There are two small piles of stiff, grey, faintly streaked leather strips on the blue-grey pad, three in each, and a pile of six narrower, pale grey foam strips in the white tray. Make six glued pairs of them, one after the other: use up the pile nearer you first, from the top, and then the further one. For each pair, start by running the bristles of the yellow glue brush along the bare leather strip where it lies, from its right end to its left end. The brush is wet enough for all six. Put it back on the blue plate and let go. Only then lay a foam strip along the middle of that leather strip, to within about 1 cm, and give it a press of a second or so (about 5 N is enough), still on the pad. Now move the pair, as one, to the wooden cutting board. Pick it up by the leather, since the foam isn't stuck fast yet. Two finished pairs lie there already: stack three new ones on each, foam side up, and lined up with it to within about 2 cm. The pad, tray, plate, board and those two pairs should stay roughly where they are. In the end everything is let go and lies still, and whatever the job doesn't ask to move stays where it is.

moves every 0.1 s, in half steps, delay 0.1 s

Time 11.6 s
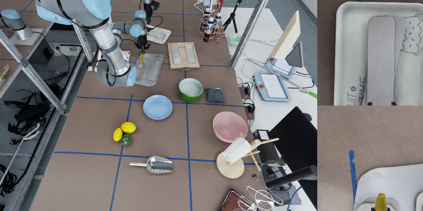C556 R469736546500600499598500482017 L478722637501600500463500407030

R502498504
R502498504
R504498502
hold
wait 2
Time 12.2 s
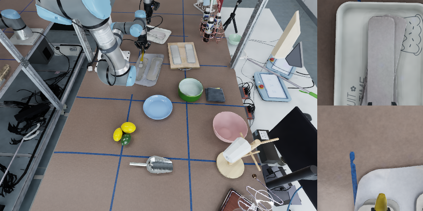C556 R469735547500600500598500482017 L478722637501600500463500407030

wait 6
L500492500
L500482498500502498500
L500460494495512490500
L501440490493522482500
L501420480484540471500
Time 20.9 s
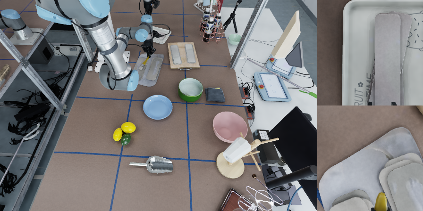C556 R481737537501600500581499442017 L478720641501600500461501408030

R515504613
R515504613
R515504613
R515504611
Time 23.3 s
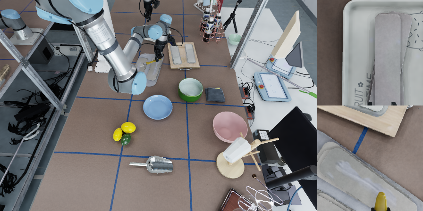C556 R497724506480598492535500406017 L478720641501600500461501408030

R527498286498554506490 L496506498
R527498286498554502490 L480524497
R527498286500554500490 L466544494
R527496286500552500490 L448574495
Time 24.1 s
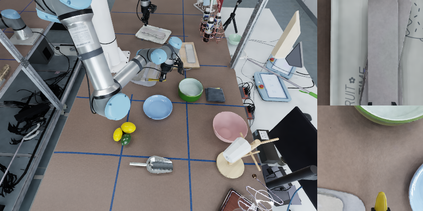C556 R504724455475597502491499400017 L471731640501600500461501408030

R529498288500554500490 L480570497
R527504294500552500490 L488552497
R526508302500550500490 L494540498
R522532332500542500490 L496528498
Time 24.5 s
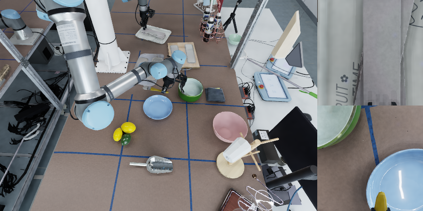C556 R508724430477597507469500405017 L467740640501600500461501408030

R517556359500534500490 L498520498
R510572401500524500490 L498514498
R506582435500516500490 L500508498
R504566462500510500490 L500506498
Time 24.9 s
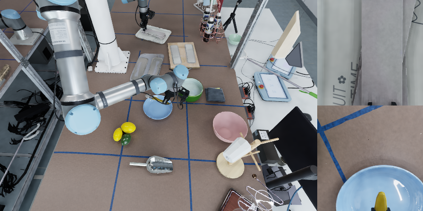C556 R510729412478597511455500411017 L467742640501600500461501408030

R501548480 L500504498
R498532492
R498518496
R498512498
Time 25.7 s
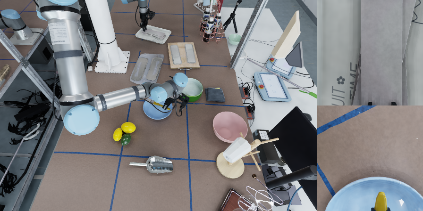C556 R510736408478597512452500412017 L467743640501600500461501408030

hold
hold
L500500500
L500502502
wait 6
L500502500
L500504500
hold
hold
hold
hold
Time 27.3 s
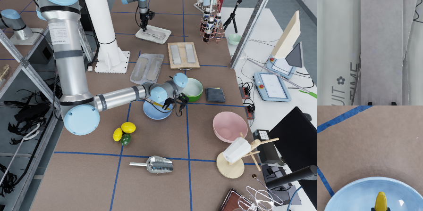C556 R510736408478597511452500412017 L467744640501600500461501408030

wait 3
R498506500 L500498500
R498514500 L500496500
R498528500 L500494500
R498542498 L500492500
R498546500 L500490500500500500538
R498544500 L500490502500500500538
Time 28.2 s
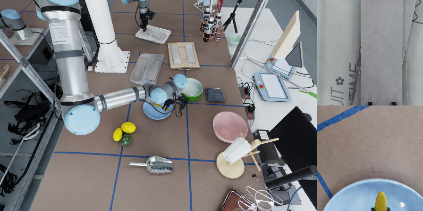C556 R510739408479597512452500412017 L467743639501600500461500408030

R498536500 L500492504500500500538
R498530500 L500494506500500500538
R500522500500500502523 L500498506500500500527
R500516500500500502523 L500502506500500500513
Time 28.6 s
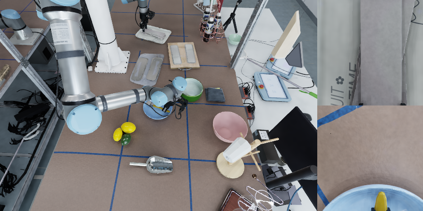C556 R510743408479597512452500412017 L467743639501600500461500408062

R500512500500500502523 L502506504
R498508500500500502523 L502512504
R498504500500500500512 L502514504
L500512502
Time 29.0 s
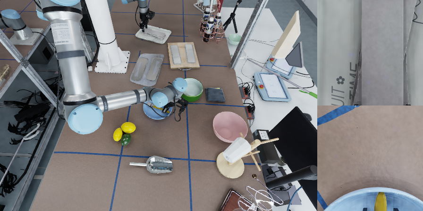C556 R510745408478597512452500412040 L467743640501600500461500408068

L500508502
L500506502
hold
hold
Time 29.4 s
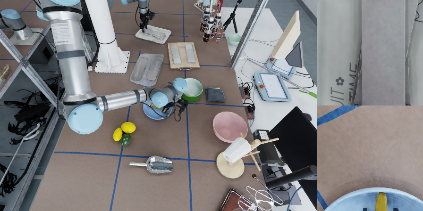C556 R510745408478597512452500412040 L467745640501600500461500408068

hold
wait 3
L500500500500500500486
L500500500500500500486
L500500500500500500486
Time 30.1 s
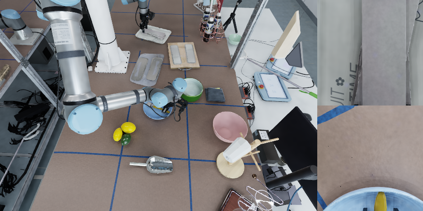C556 R510745408478597512452500412040 L467745640501600500461500408068

hold
hold
hold
hold
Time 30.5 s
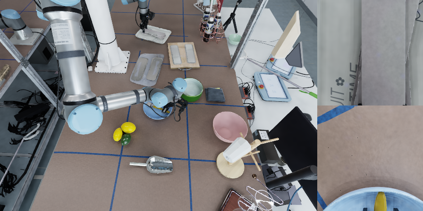C556 R510745408478597511452500412040 L467745640501600500461500408057

R500490500 L500488500
R500480500 L500478500
R498454502502500504500 L500454498
R496428502504500508500 L502434500
R486406507511500517500 L505432480500508500500
R477390513516500527500 L507436459500518500500
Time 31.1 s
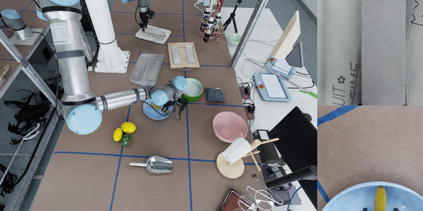C556 R510741409476596512452499412040 L467741640501600500461500408057

R475390514516500527500 L515454415500538500500
R479394515516500525500 L520470374500554500500
R487420511511500517500 L528482334500572500500
R492442506507500510500 L532488306500582500500
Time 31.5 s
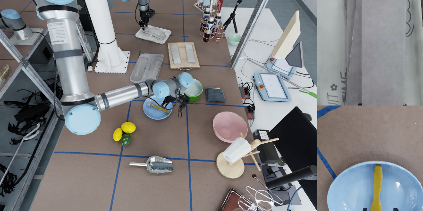C556 R506728410466592518453499412040 L469735631501600500449500414057

R498466504504500506500 L535492287500590500500
R500480502 L536494279500594500500
R502490502 L536496275500596500500
R502494502 L536496271500598500500
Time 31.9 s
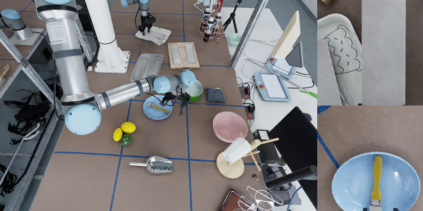C556 R506723411463591520453500412040 L473734607500600499422500437057

R502496500 L536496271500598500500
R502496500 L536496271502598500500
R502496500 L534500275502596500500
R502496500 L532504282502594500500
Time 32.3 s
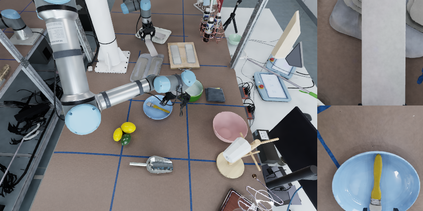C556 R506723411462591520453500412040 L477734579500600499404500473057

L528508312500580500500
L524510342500568500500
L515508391500548500500
L510506429500530500500
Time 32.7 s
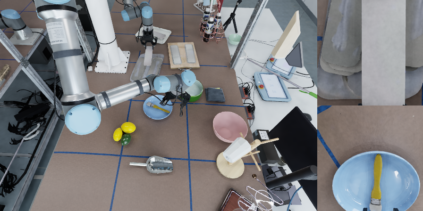C556 R506723411463591520453500412040 L481735556500600499400500508057

L506504462500518500500
L503502480500508500500
L501502492
hold
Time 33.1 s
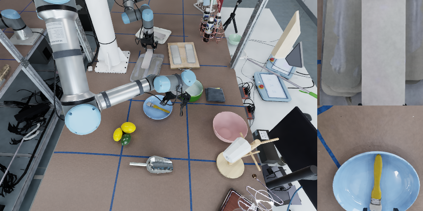C556 R506722411463591520452500412040 L482735550500600499402500518057

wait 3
L492500495
L485500489
L466500472500502502500
L449502459
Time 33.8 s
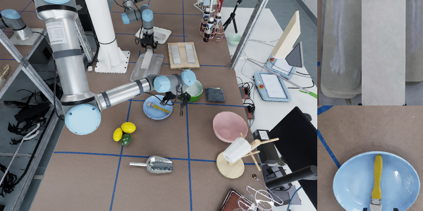C556 R506722411463591520453500412040 L481736549500600499402500518057

L432514444502500504500
L420526433502500506500
L422544433502500506500
L424558437
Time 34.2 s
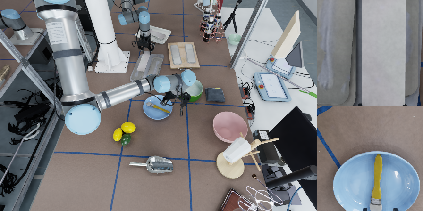C556 R506722411463591520453500412040 L474737543499600500402499519057

L443558451
L458554465
L475542480
L485530489
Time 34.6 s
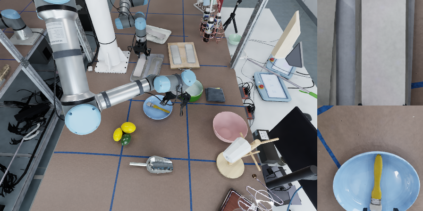C556 R506722411463591520453500412040 L467744536497600500402497519057

L492522495500500502512
L496516496500500502512
L498510498500500502512
L498506498500500500512
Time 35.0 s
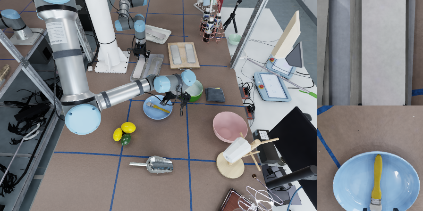C556 R506722411463591520453500412040 L465747535497600500402497519060

hold
hold
hold
hold
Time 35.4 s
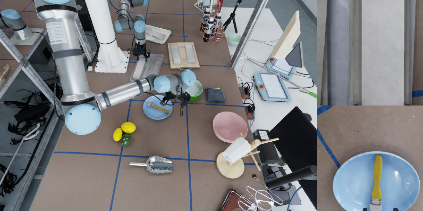C556 R506722411463591520453500412040 L465747535497600500402497519069

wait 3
R500500504 L500488500
R498500506498498498500 L500478500
R488500529498484496500 L500446502
R477500554498472492500 L500418502
R460500595495450488500 L505392524500490500500
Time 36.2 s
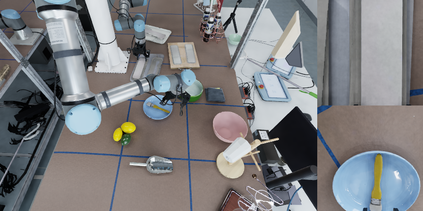C556 R505723412463591519454499411040 L465745535497600500402497519069

R444500628495432484500 L509376544500484500500
R432500657497416480500 L516376589500466500500
R423498677497406478500 L520386633500452500500
R418498688500400476490 L525414673500438500500
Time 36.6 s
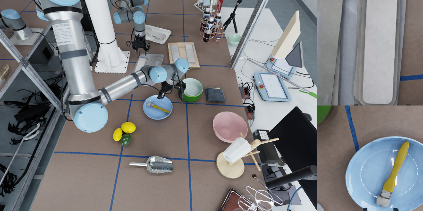C556 R500723425465593508478499403040 L466731540497600500401497512069

R416498694502396476490 L529438701500428498500
R414496698504394476490 L530462717500422498500
R414496700506394476490 L530478727502418498500
R414496700509394477500 L530488729502416498500
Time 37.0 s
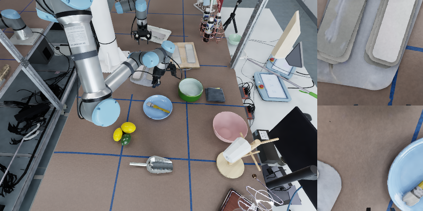C556 R490723448474596494520500402030 L469723562497600499401497484069

R412496702511394477500 L530492731502416498500
R412496702515394479500 L530494731502416498500
R412496702517394481500 L531494733500416498500
R412506702519394483500 L529494733500416498500
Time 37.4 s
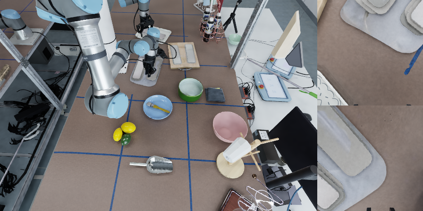C556 R480723472487599489560500420029 L472722589499600499413498451069

R412516702519394485500 L529494733502414498500
R418544692521400487500 L528494729502416498500
R421570681519408491500 L528496723502418498500
R437582646516426493500 L524496693502430500500
